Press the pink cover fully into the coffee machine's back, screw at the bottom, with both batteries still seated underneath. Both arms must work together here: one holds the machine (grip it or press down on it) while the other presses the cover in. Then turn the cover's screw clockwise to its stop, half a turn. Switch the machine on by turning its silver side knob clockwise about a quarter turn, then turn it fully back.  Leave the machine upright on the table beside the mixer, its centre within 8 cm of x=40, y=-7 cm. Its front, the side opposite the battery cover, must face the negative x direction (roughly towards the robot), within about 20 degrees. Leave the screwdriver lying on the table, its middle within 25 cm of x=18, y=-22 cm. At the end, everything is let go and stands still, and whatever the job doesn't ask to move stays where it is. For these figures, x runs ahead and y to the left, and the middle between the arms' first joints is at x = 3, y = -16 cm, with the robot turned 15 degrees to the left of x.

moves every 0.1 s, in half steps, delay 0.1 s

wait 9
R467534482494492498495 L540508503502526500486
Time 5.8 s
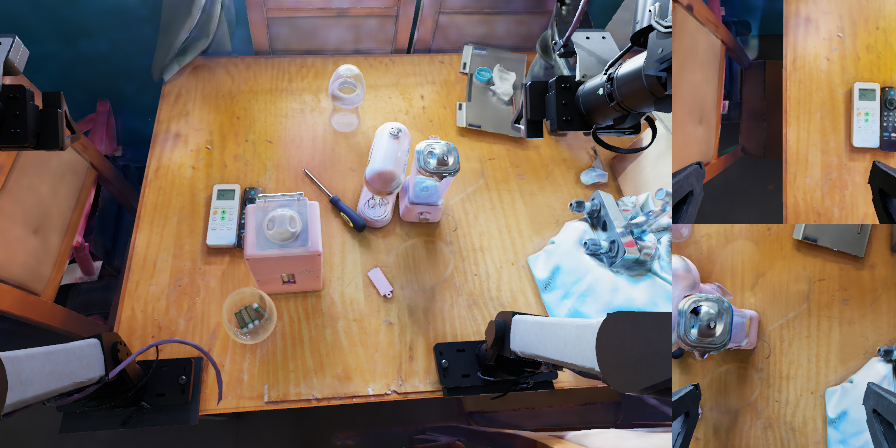C563 R581604343496588547600500507090 L407604333496587548600502507090

R432568464488486495495 L578516505502552498486
R407596444484480495491 L612522503504572498478
R408594440486482493491 L626516502508582497485
R419590443492488494491 L628512498512586495477
R423592447496490494491 L628510498514586493484
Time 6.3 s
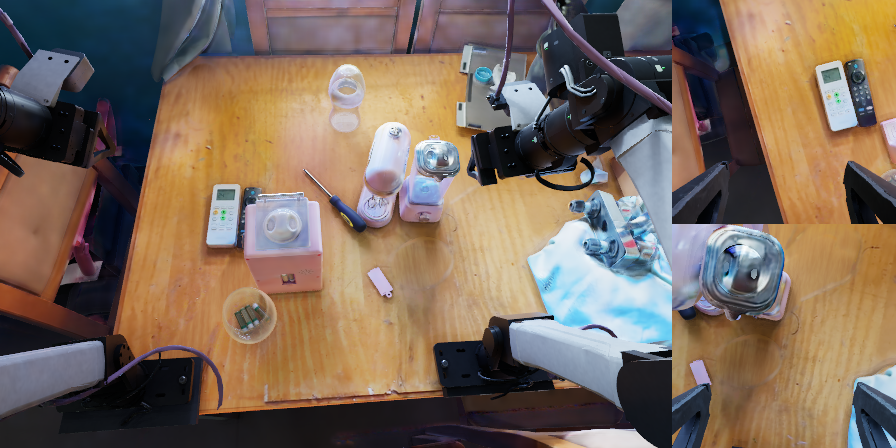C563 R563623332492594534597499524076 L426609334515588545595501468055

R425596449498492496491 L629514496515588491479
R425596453500492498491 L631514494515588489487
R424598459502492502491 L631516492515588487488
R422600463504492504491 L633522492515588487494
R422600463508492506491 L635532490513588487500
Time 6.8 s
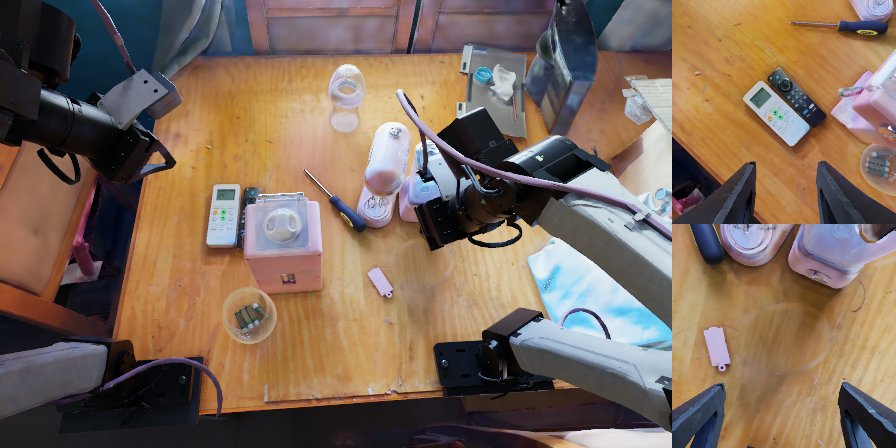C563 R547646318492596527592497538059 L450614333541584535564500423030

R418600463509490509491 L637538489515588485500
R422602459511490509491 L637540481517588483500
R425606455511490511491 L636542474519586479500
R447566477511498511491 L595524482515562483500
R466524502509506511492 L555506491511536485500
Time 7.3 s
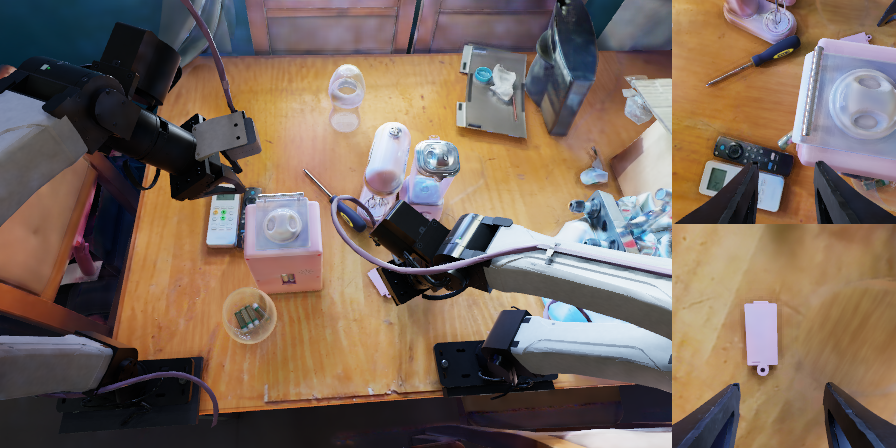C563 R535669305488596525585497552042 L475624328559580512516503401030

R477492521511510511495 L526492498507518488500
R487490517508506506500 L514492497505510490500
R495494512506504502500 L510494493501506492500
R499496508 L508496493498506494500
R502496504 L506496492498504494500
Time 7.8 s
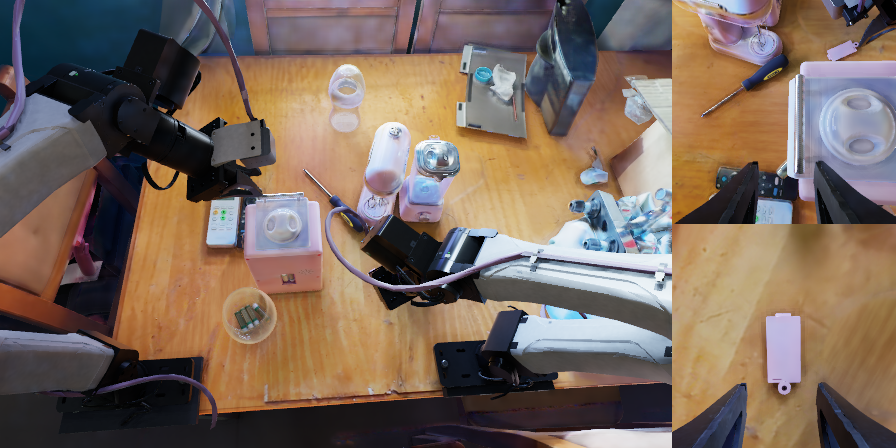C563 R532669307484594529587500549038 L478623329563577512510507401030

R502498502 L504498492
L502500494
hold
hold
hold
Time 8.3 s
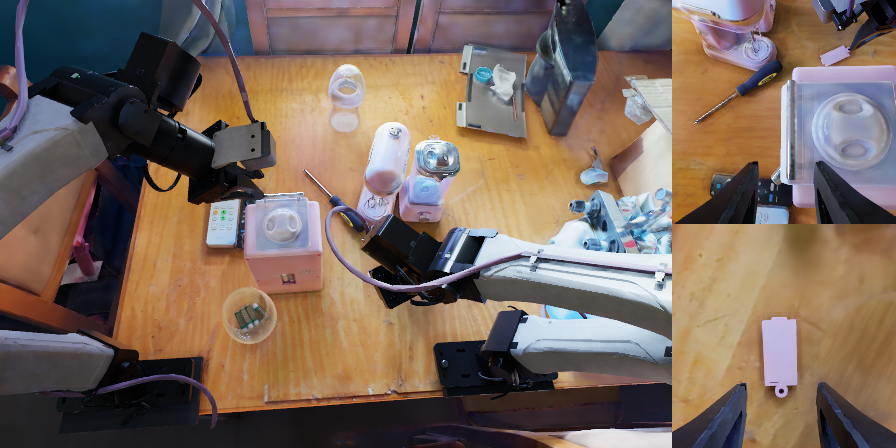C563 R532668307484594530588499548038 L479623328564576510509506401030

hold
hold
hold
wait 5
R500516500498498500500 L510514503500500502494
R498530498500496500500 L520524503500502502494
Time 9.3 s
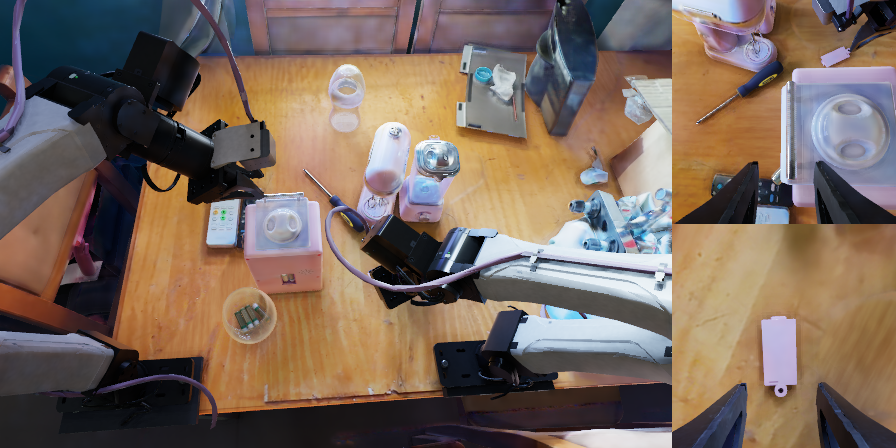C563 R532668307485594530588499548038 L478623328564576511509506401027

R498542496 L524532505
R500548494498494500500 L521532509
R500542496 L517530513
R496532498 L513530515
R494530496 L513530515
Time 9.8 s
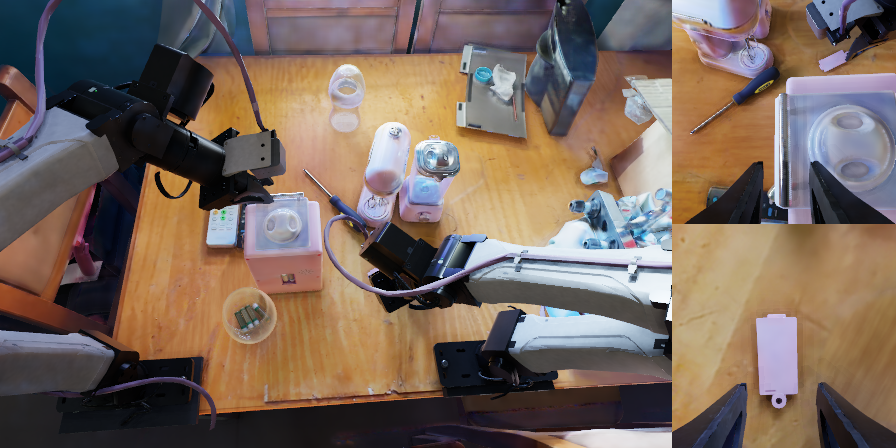C563 R532674307485594530587499549038 L482626327566575510507507401025

R498526496 L509528513498496506500
R500526494 L509528513498496506500
R500526494 L507528512498496506500
R502526492 L507528512496496506500
R502526492 L507528510496496506500
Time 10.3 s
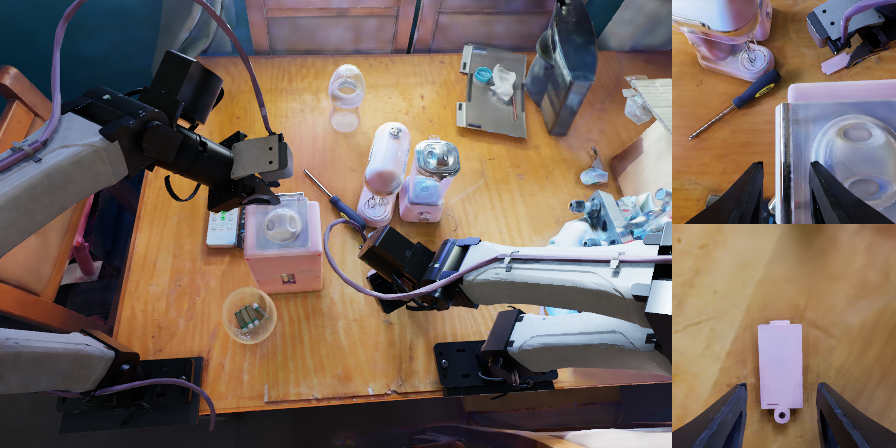C563 R532677308484594531587499549038 L484628328566574510507508401025

R502522494 L505524510496498506500
R502518494 L501522508498498506500
R504516492 L499520508498496506500
R505514490 L499518508498496506500
R507516490496496498500 L499518508498496506500
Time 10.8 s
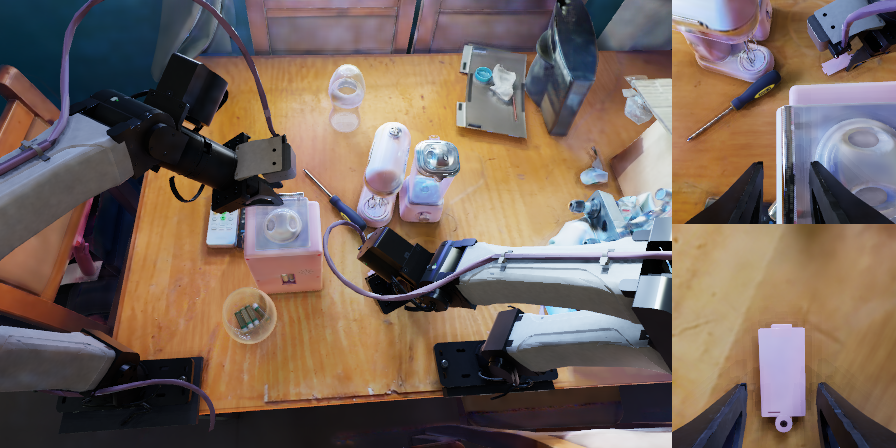C563 R531678308483594531587499549038 L485629328566575510507507401025

R507516490 L499516508498498506500
R506514492 L500514506
R502506494 L500510506
L500502504
hold
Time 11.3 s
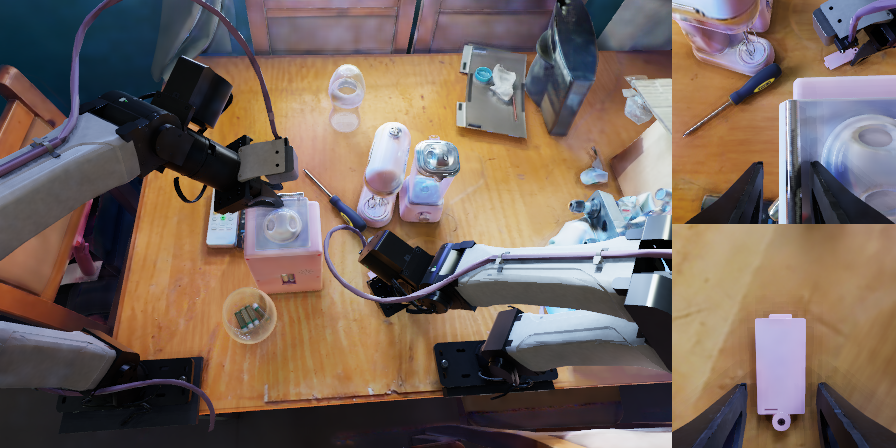C563 R532679307484594529586499550038 L485632329564576510508506400025

hold
hold
hold
hold
hold
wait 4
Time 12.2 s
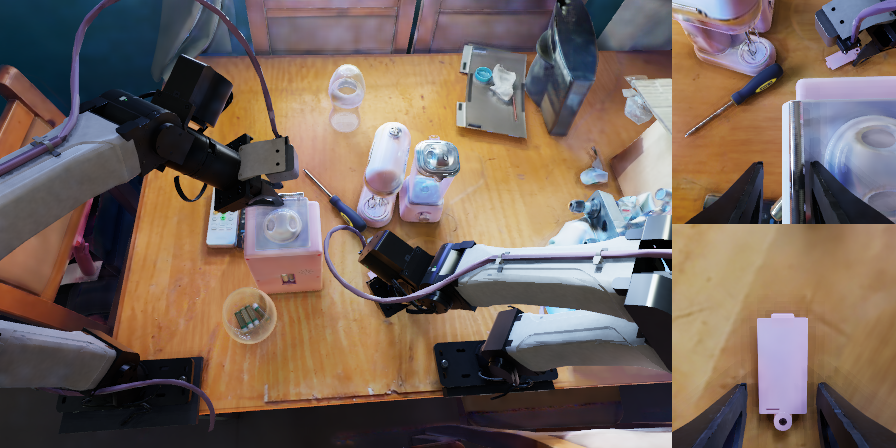C563 R532679307483594529586500550038 L485631329564576510508507401025

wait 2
R500498500
R500498500500500500495 L500500498498500500475
R500498500500500500495 L500500498498500500475
R500498500500500500491 L500500500500500500492
R500498500500500500491 L500500500500500500493
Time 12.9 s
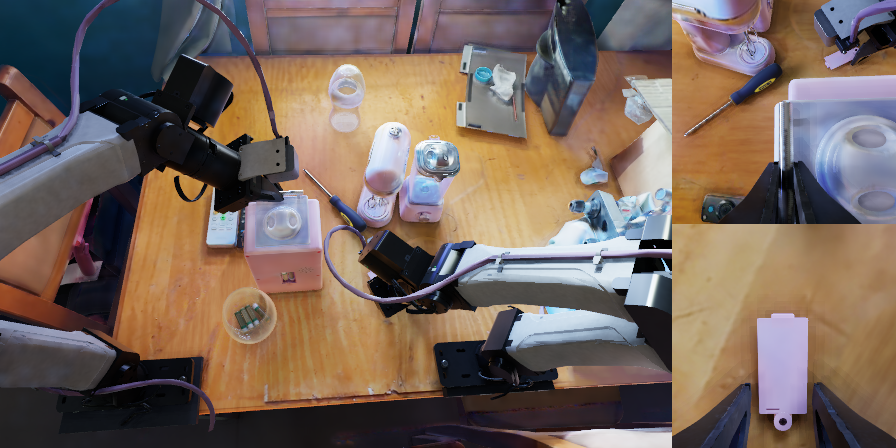C563 R532679307483594529586500550031 L485631329564576510508506400007

R500498500500500500491 L500500500500500500493
R500498500500500500491 L500500500500500500493
R500498500500500500491
R500498500500500500491
R498498502502500500495
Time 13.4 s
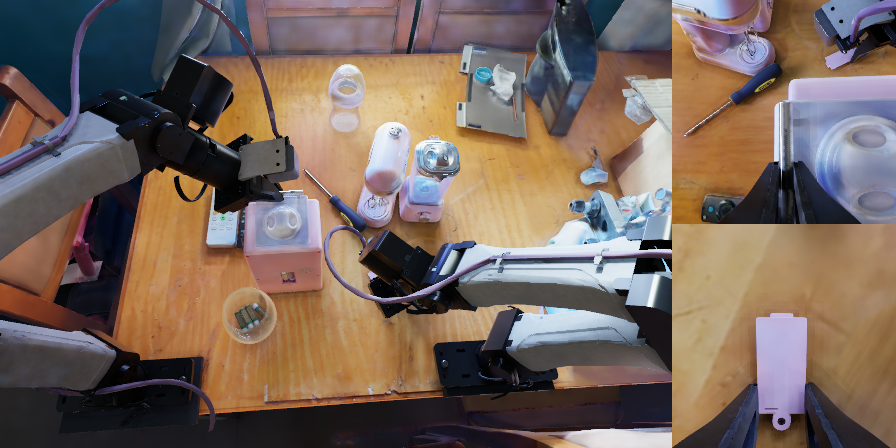C563 R532679306484594529586499550024 L485631329564576510508506400007

R498498502502500500495
R498498502502500500495
R500498504502500500506
hold
hold
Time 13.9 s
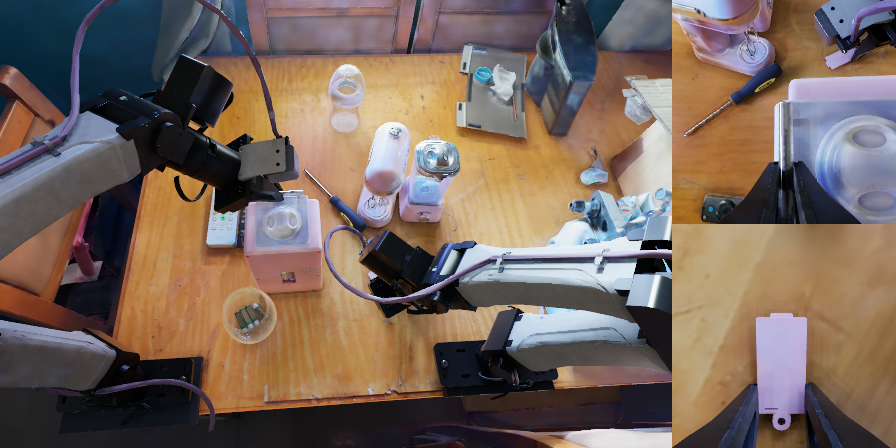C563 R532679306484594529586499550025 L485631329564576510508506400007

L500492500
L500484500
L503480516494492498493
L508476531488486497493
L515480549480474493493
L518484563477468491493
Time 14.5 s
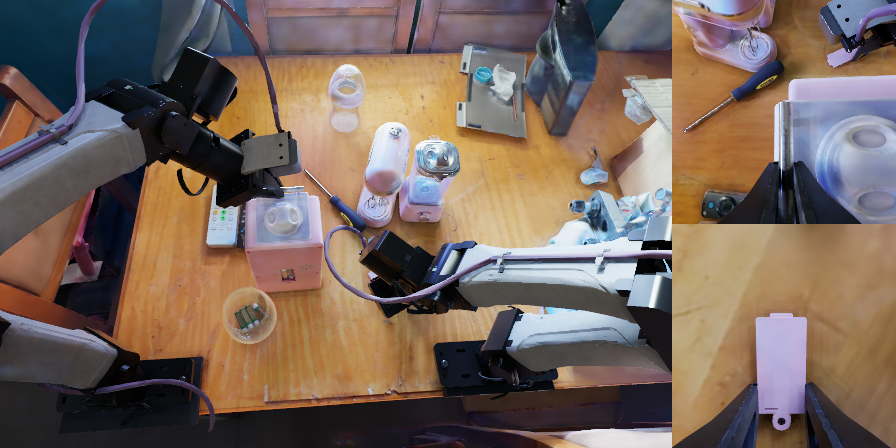C563 R532679307484594529586499551025 L486631333561579508512501401007

L511490573471458486493
L503494578467454482493
L489500575463448478493
L479504573461446476493
L462510566462446472493
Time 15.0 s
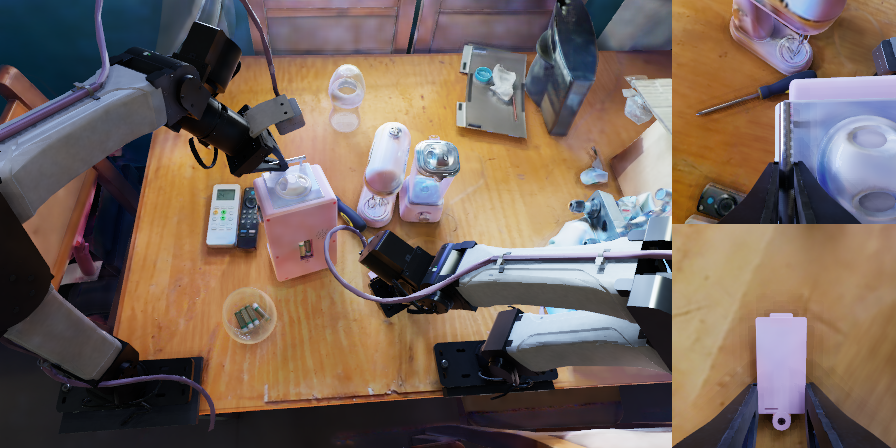C563 R532679307484594530586499551025 L484633347563577510539480410007

L450514561464444470493
R488474505502498506500 L433518550468446466493
R477448509503496510500 L422524535470446464493
R453426521511488521500 L417526513472450462493
R432420528516482527500 L412526502476454464493
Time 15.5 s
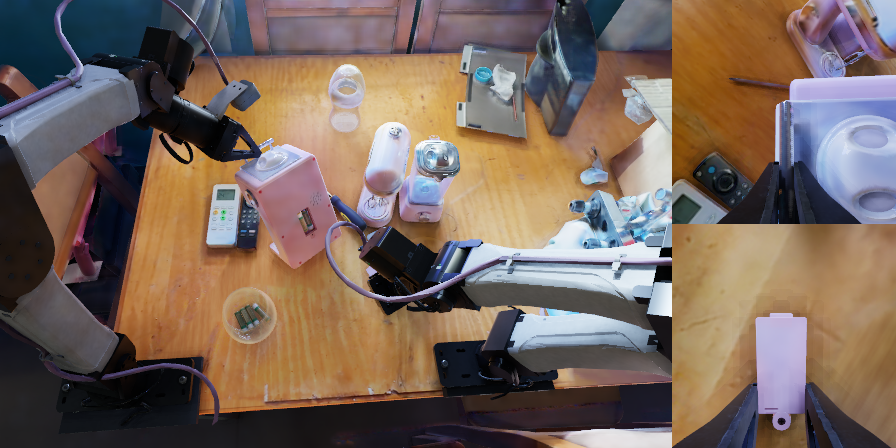C563 R529672309477591533585502552025 L469640355570569516562452438007

R414422537524472532500 L412520494482458469493
R395420548532464538500 L415514489488462473493
R372410558541456545500 L435508488495472480493
R360398565549452547500 L453506489501480484493
R360404565549452545500 L476502495505488488493
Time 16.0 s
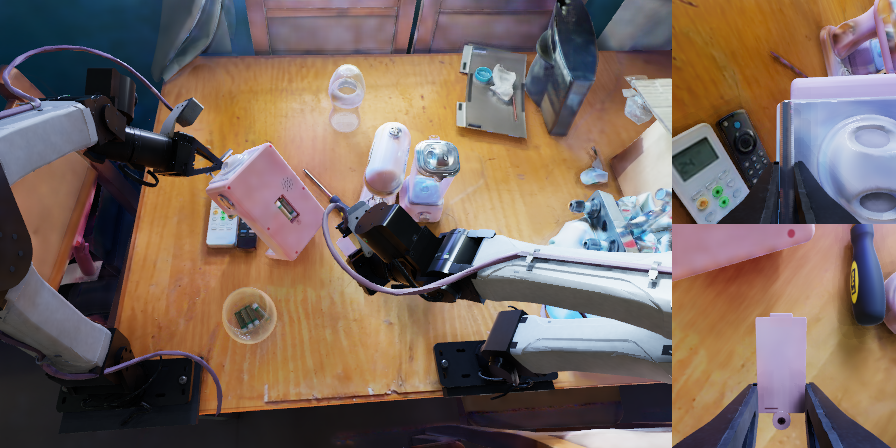C563 R512659318453577543573506569025 L453648353575561525566435462007

R364408562547452543500 L490500497506494492493
R383430551540460537500 L496496500508498497493
R399446542532466530500 L498496500510498499493
R428460526523476523500 L498496500508498499493
R453466515515484519500 L496494500508498499493
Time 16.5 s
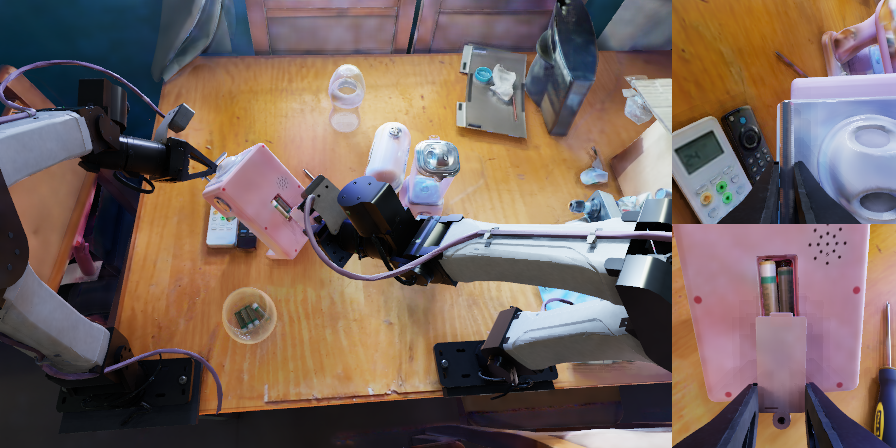C563 R494652327434560545556500583025 L452649353576559527564433463007

R469470508509490515500 L496494498508498501493
R476476504505494512500 L496494498508498501493
R480482505503494510500 L496494498506498500493
R482484505503496510500 L496492500
R484486503501496508500 L498494502
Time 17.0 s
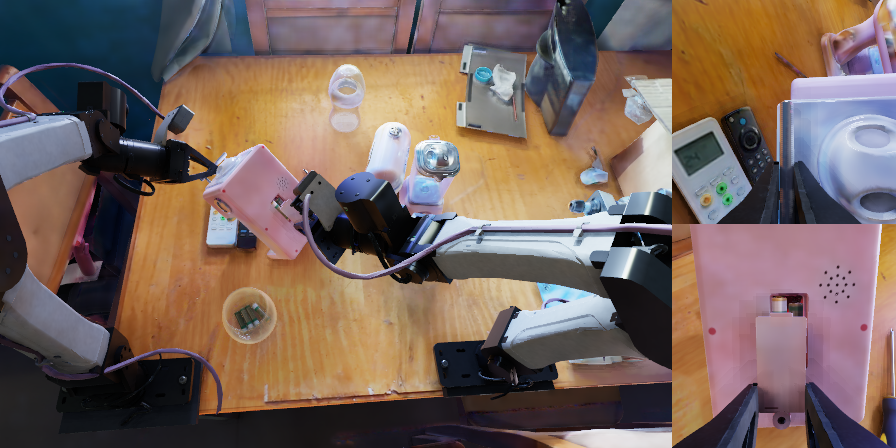C563 R492649328430555545553499585025 L452649353576558528564433462007

R490492503 L498494502
R496496502 L498494502
L498494502
L498496502
R502504498
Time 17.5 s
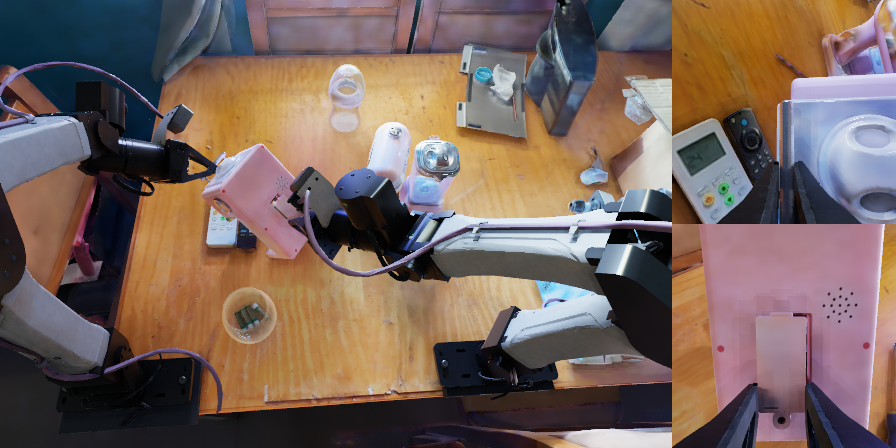C563 R490648328427553544552500585025 L452648353576558529565434462007

R502504498
R502504498
R502504498
R502504498
R502504498
R502504498
R502504498
R502504498
R502504500
R502504500
R502504500
R502504498
hold
R503504510498498494500
R503504518497496490500
R503500518497496490500
R495498514498496496500
R492506503
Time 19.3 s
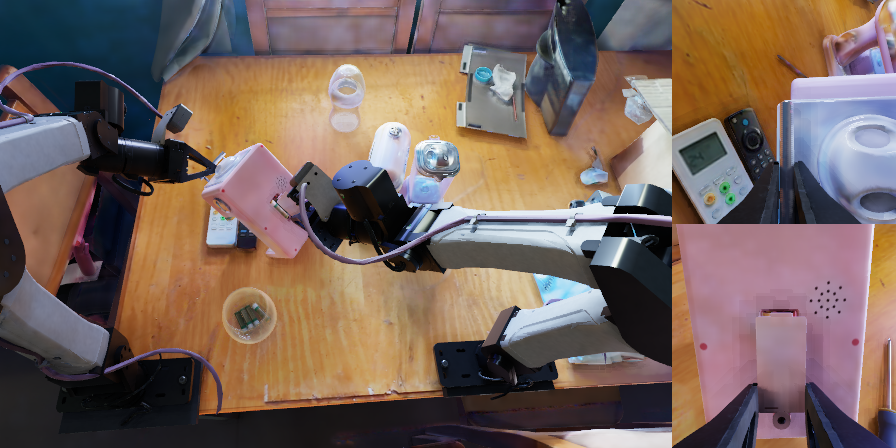C563 R491648331430557544553499585025 L451648353576559529565434462007

R490512501
R488510505
R486500507
R484492507504496504500
R481486509506496506500
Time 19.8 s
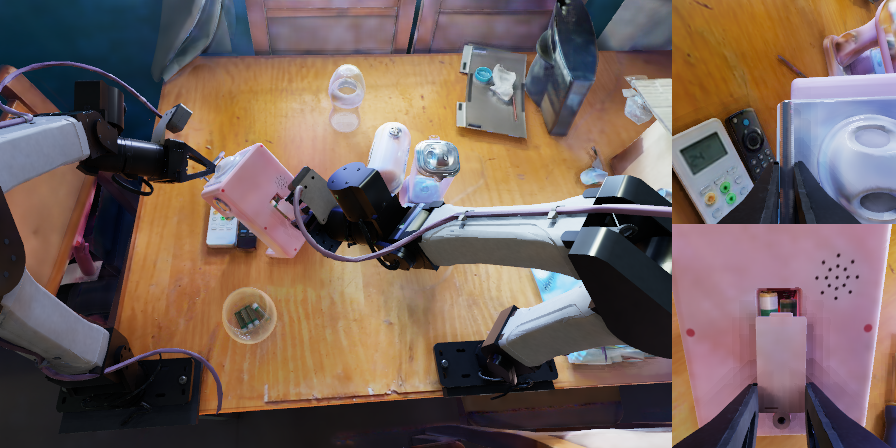C563 R491654331432561541552500585025 L451648353576559529565434462007

R481482509505496508500
R484482507505496508500
R486482507505496508500
R486482507506498506500
R488482505506498506500
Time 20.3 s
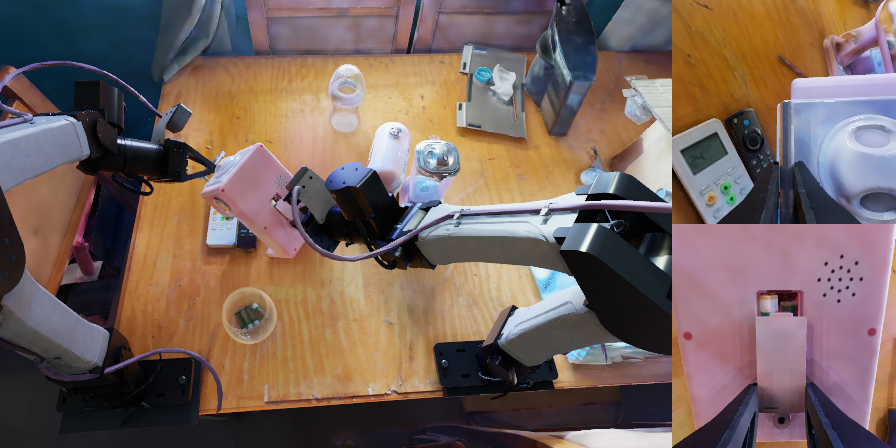C563 R490654331432560542552500585025 L451648353576559529565435462007

R488482505504498506500
R490484505504498506500
R490484503504498506500
R492486503504498504500
R494490504 L504500496
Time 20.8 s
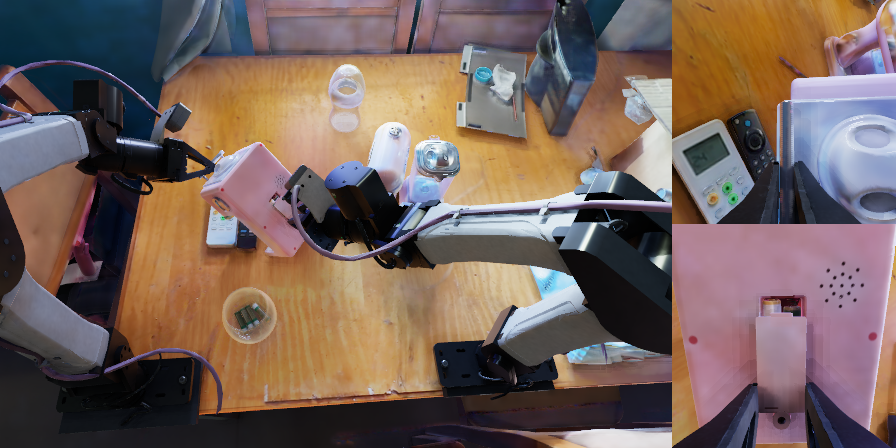C563 R489653331431559542551500586025 L451648353575559530566435462007

R496492504 L504500496
R496494502 L504500496
R498496502 L504500496
R498496502 L504500496
R498496502 L504500496
R498496502 L504500496
L504500496
L504500496
L504500496
L504500496
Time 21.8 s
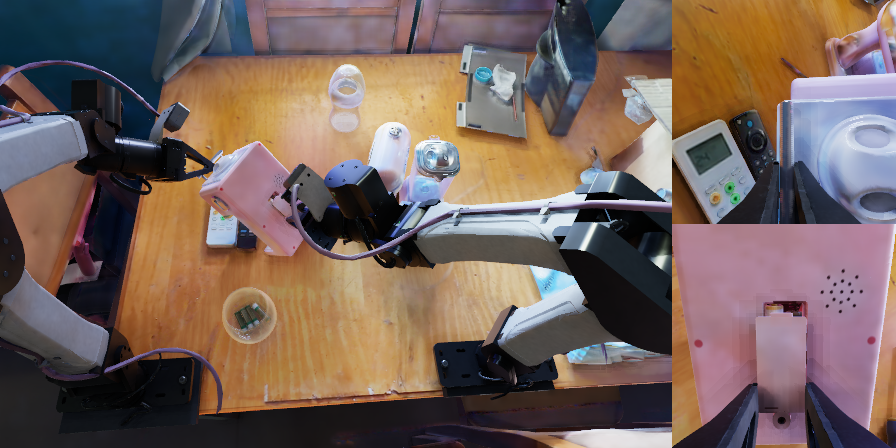C563 R488651332429557542551499586025 L451648353575559530566435462007

R504508496
R513522491494500494500
R513524491494500494500
R513524491494500494500
R517516491494500494500
R519510491496500494500
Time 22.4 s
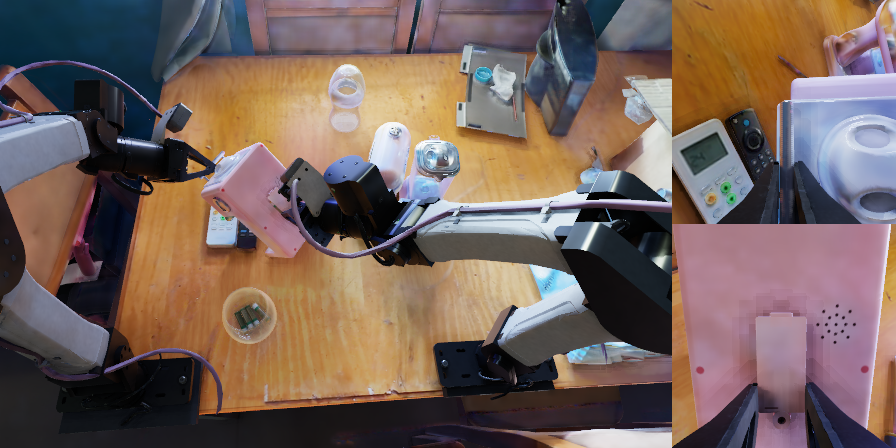C563 R487650332428555542551499586025 L451648353575559529566435462007

R514504493
R512502495
R508498497
R504496498
R504498498
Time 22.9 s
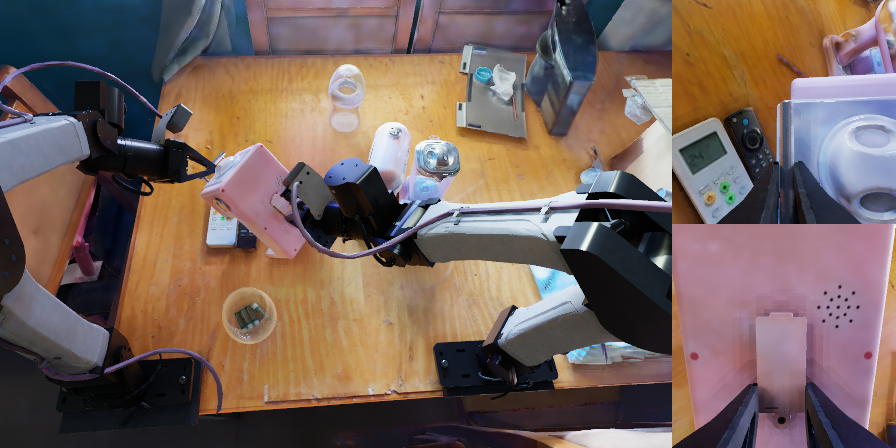C563 R488651332430557542550500586025 L451648353576559529565434462007

R502500500
R502502500
R500502502
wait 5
R500502500
R498502500
R498504500
R496506500
R496508500
R496506502
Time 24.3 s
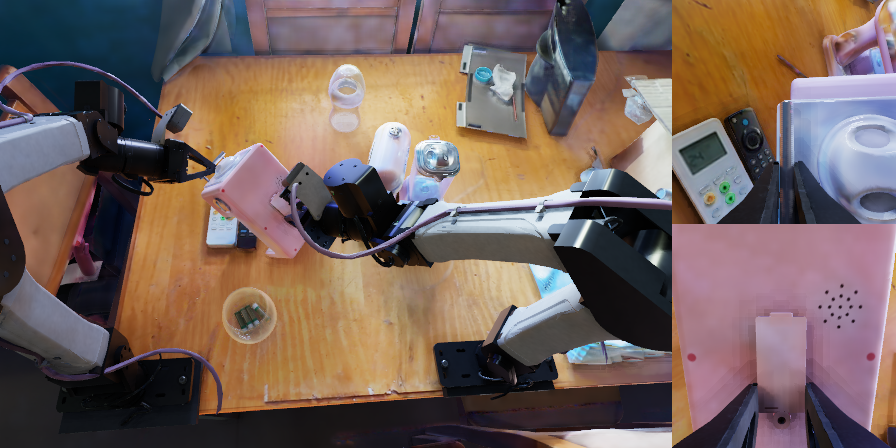C563 R488652332429557542550499586025 L451648353576559529565434462007

R498506502
R498506500
R496506500
R496506500
R498506500
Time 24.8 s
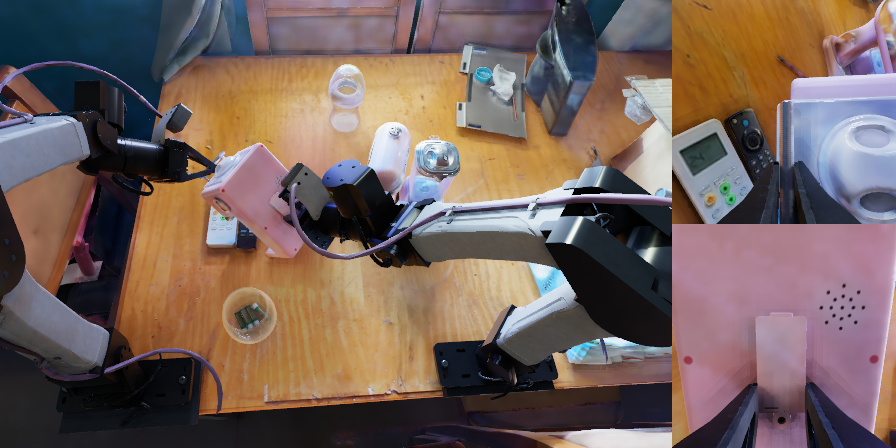C563 R487653333429557542551499586025 L451648353576558529565434462007

hold
hold
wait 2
R500502498498502498514
R500502500498502498509
hold
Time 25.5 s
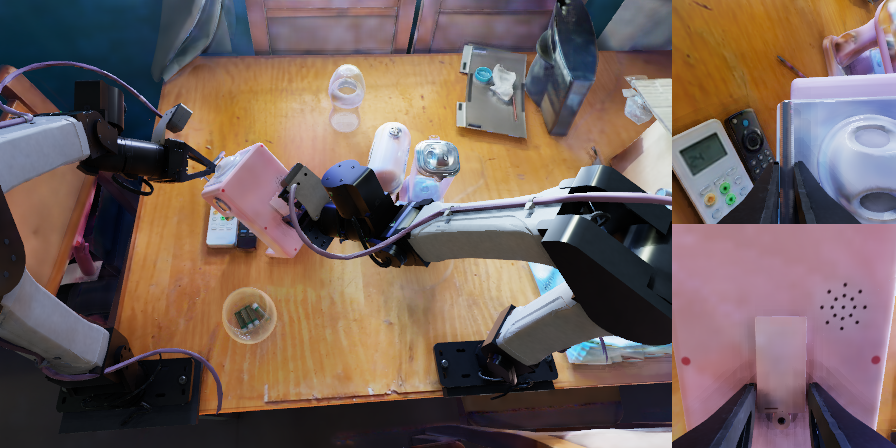C563 R487653333429557543551499586036 L451648353576558529565434462007

hold
hold
hold
hold
R504496496
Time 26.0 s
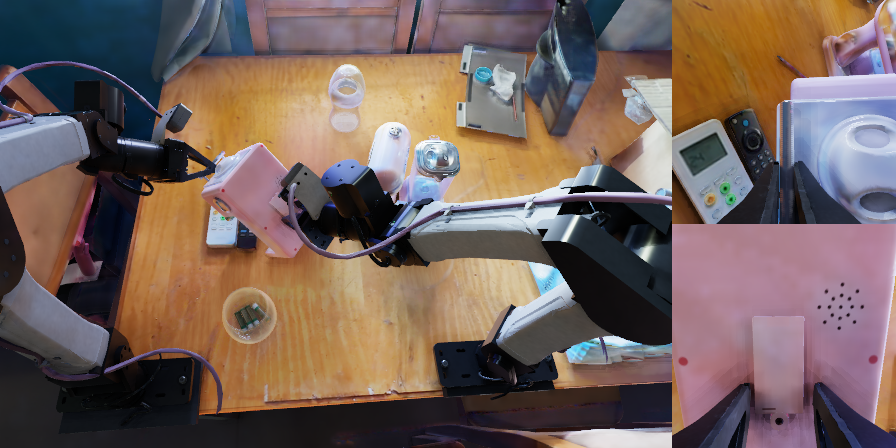C563 R487653333430557542551499586034 L451648353576558529565434462007

R510490493
R504474496
R500458498
R496452502
R494454504505500508500
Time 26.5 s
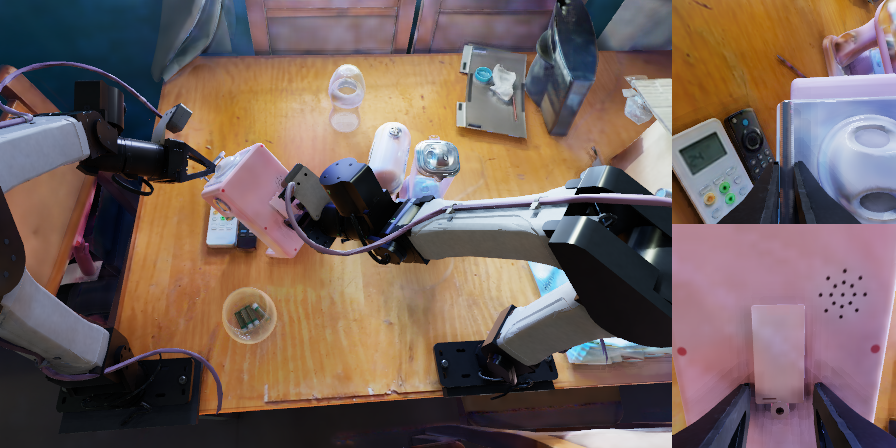C563 R488652333431560541551500586034 L451648353576558529565434462007

R498468500504500506466
R498478500504500506466
R498476500504500506486
R496474502504500506500
R496476502504500506500
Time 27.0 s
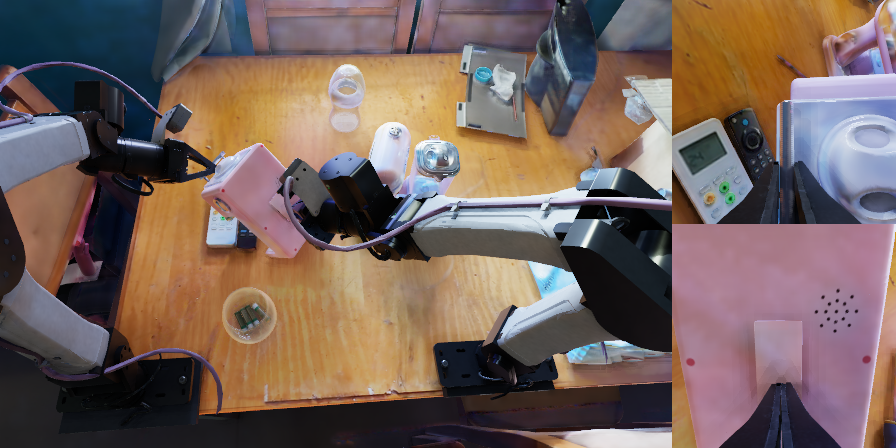C563 R488650333431560541551500586000 L451648353576558529565434463007

R498482502504500504500
R494494504
R492502505
R488508507
R486512507
R483514509
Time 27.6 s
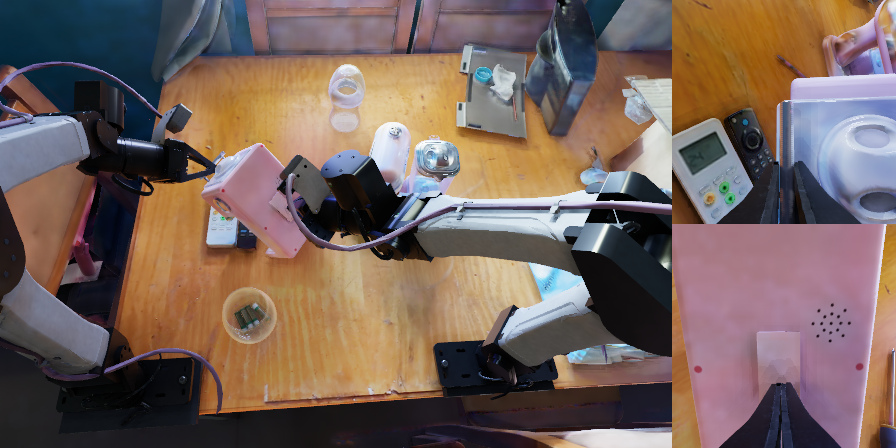C563 R487648333430558542551500586000 L451648353576558529565434463007

R486518507
R484516507
R484514507
R484514507
R486514507
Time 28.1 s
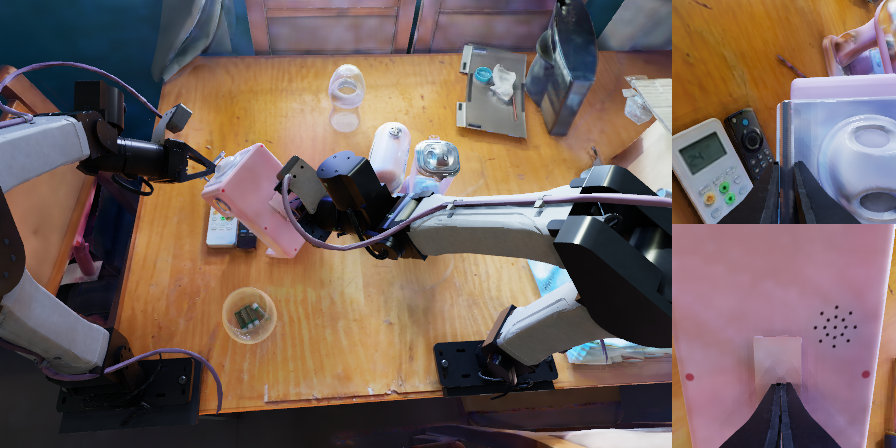C563 R486650334430558542551500586000 L451648353576558529565434463007

R488514505
R490512503
R490508503
R490508503
R492510503
